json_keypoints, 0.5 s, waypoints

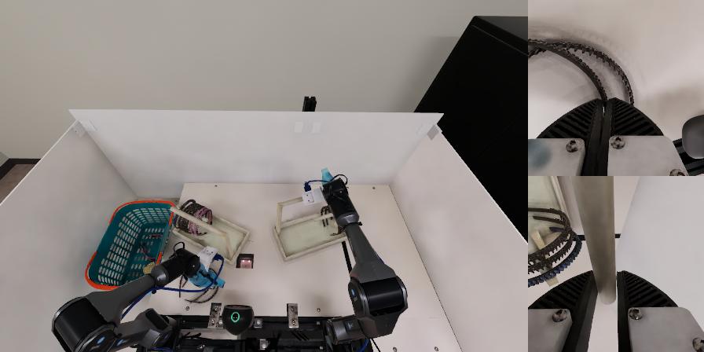R 429 -295 241, 57 -25 -78, 82 28 50, 17. L 141 162 28, -3 -13 -99, -31 -94 13, 2. Camera -61 -38 923, 64 0 -77, 1 -100 1
{"right": {"points": [360.7, -265.4, 334.7, 413.8, -300.4, 231.3, 444.1, -290.0, 250.0]}, "left": {"points": [144.3, 177.4, 146.9, 137.5, 151.6, 29.4, 144.4, 172.4, 26.5]}}

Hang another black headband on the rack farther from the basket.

{"right": {"points": [360.7, -265.3, 334.9, 420.5, -298.0, 235.6, 436.8, -292.3, 245.7]}, "left": {"points": [145.7, 176.4, 186.9, 139.7, 151.8, 69.2, 145.9, 170.7, 66.6]}}
